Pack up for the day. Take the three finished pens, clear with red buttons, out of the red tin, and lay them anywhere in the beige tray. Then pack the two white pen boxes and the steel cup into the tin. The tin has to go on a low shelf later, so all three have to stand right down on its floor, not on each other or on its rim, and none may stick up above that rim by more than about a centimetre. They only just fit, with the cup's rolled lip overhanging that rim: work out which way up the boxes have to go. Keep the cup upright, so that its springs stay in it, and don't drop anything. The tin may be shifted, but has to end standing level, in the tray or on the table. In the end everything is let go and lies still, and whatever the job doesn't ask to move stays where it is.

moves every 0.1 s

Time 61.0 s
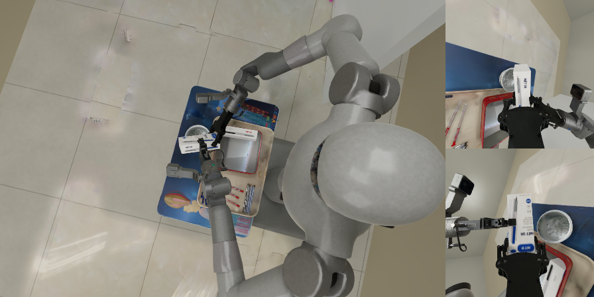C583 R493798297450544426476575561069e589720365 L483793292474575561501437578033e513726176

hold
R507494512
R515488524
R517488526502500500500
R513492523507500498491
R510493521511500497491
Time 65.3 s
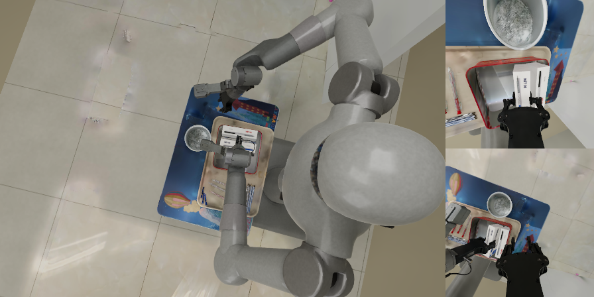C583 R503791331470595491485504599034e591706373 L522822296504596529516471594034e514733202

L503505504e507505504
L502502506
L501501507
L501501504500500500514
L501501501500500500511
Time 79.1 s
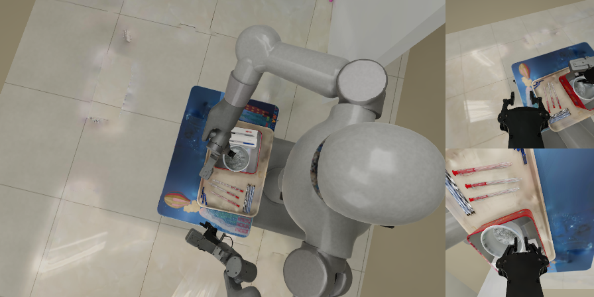C583 R509825288511599494414512550019e528701341 L483786212445577533551500586043e536682134

hold
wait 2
R500489501
R500478500
R497467500500500501520
R497462500500500501520
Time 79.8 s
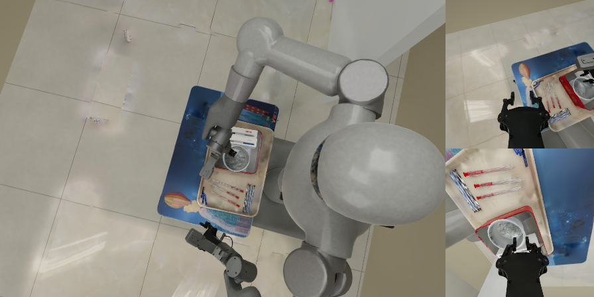C583 R510816288511599494415513550031e529696345 L483786212445577533551500586043e536682134

R496460500500500501514
R496460499
R496475500
R497491500
hold
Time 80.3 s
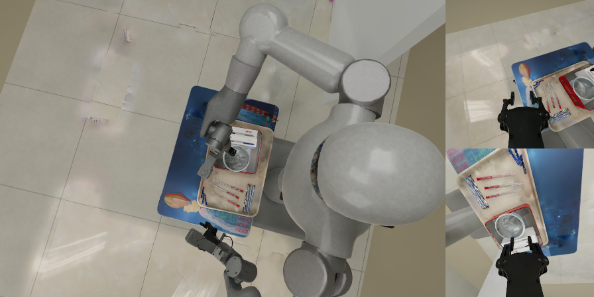C583 R509804288511599494415512550039e529689349 L483786212445577533551500586043e536682134

hold
hold
hold
hold
hold
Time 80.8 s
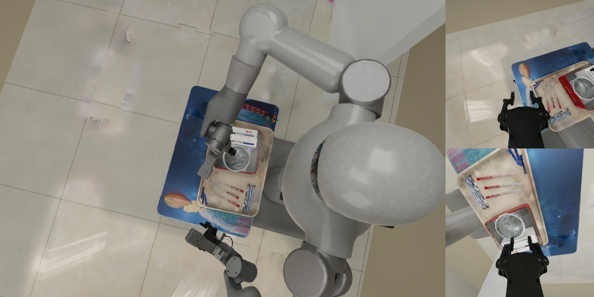C583 R509804288511599494414512550039e529689349 L483786212445577533551500586043e536682134

hold
hold
hold
hold
hold
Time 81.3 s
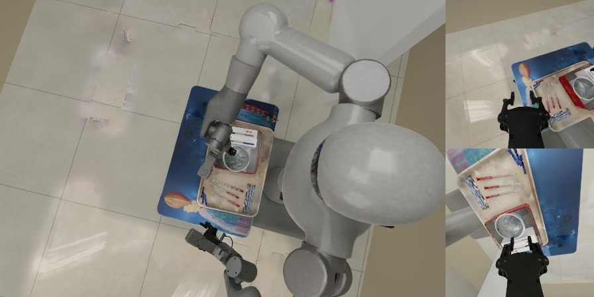C583 R509804288510599494414512550039e529689349 L483786212445577533551500586043e536682134

done
